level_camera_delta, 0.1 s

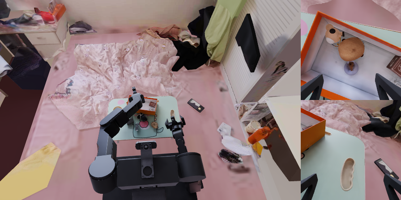R 174 1203 606, -8 34 94, 94 -29 18, 99. L -119 1204 757, -6 93 36, 96 -4 27, 73. Camera 1304, -1 84 54, 100 1 0

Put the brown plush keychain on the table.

L501521511501501500501
